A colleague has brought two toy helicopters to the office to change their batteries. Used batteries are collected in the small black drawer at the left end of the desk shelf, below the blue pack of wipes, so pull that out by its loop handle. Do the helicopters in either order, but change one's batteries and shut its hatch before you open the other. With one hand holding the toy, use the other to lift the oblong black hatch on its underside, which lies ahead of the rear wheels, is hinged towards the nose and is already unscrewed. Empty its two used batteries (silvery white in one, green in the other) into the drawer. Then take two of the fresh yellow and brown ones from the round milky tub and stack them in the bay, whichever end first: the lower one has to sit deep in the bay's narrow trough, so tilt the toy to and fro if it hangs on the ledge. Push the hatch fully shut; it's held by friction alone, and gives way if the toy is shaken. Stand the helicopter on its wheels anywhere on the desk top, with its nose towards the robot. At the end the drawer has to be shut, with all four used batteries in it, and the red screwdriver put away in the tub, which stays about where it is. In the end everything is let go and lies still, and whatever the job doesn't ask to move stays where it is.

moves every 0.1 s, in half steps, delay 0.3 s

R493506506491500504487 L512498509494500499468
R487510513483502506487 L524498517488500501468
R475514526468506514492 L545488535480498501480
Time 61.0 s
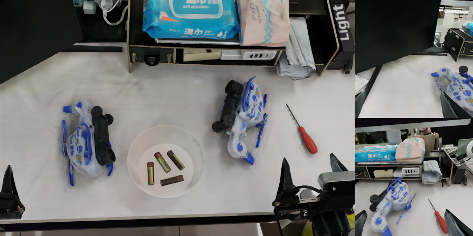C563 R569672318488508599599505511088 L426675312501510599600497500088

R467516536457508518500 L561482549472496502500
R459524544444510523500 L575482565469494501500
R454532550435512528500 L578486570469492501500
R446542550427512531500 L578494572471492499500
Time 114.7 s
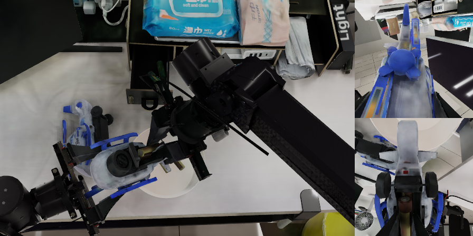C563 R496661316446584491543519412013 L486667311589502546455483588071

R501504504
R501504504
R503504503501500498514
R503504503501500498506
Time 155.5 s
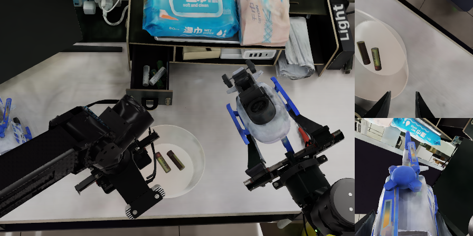C563 R547647326457504590419543460069 L488690318515598512419520445029

R493504469494478508490 L533530527486500518500
R488500484497486505490 L516522515491500514500
R486498493499490502490 L501506504494500510500
R488496494500492502490
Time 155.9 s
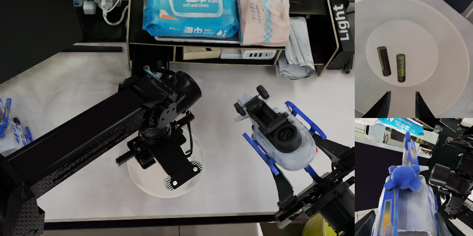C563 R552646316444503583423534447069 L500696328505600502417506444029

R491498496499492502490 L493496496
R491498498499492502490 L493496497
R491496498500494500490 L493496497
R495494497 L496498499
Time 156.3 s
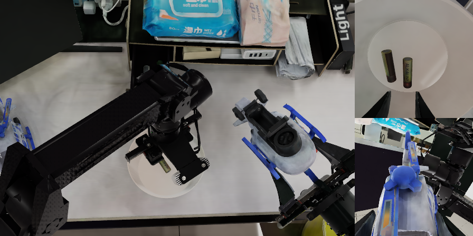C563 R552647314442503581424532444069 L503699330500600498417499444029

R498494499 L496498499
R500496500
hold
hold
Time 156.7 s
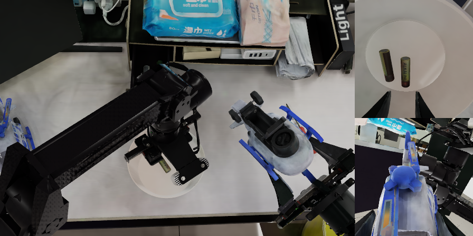C563 R551647314439504579425531441069 L502699330499600498418498444029

hold
hold
hold
L501508498502500500493
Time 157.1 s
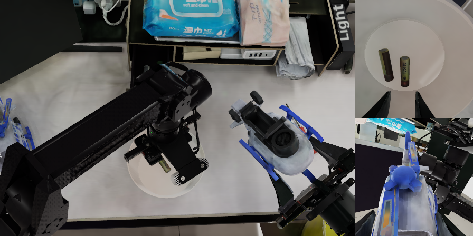C563 R551647314439504579425531441069 L502699330499600497418498444029

L505518495502500500493
L509534496501502498495
L510544498
L508546500
L507540503
L507526504
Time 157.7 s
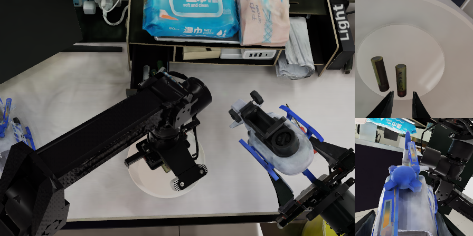C563 R551647314439504579425531441069 L502704328498600497417496444022

L507518503
L504510501
L502508500
L502506500500500500478
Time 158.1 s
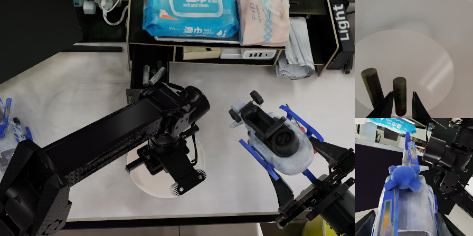C563 R551647314439504579425531441069 L502710328499600498417498444022

L502506500500500500478
L502506500500500500487
L502504500500500500487
L502504500500500500487
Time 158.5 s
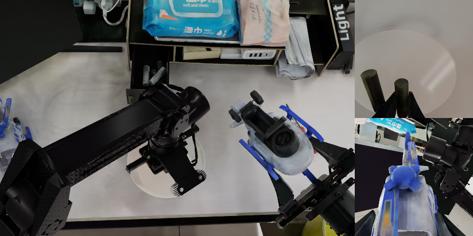C563 R551647314439504579425531441069 L503711328499600498417498444013

L502504500
L502504500
L502504500
L502502500
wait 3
L502488501
L502472501
L500438498
L495406497
L486402495495480497490
L479408490495460495490
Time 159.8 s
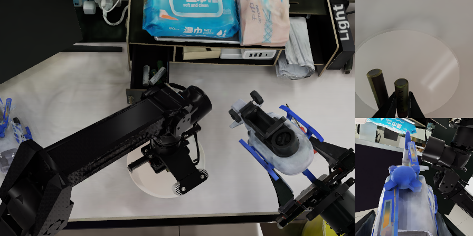C563 R551647314439504579425531441069 L504710329499600499417499444013

L470426486491436490490
L463438490493418487490
L461444491491410486490
L461446491488410484490
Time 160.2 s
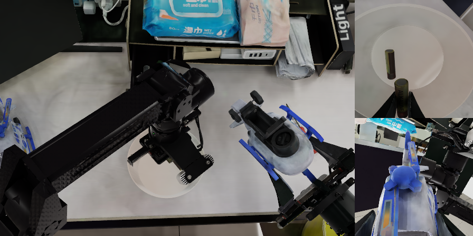C563 R551647314439504579425531441069 L503695328502600497426499433013

L461446491488412484490
L460446489486412485490
R485506499500496500490 L460446489484414485490
R471512499500492500490 L460446489482414486490
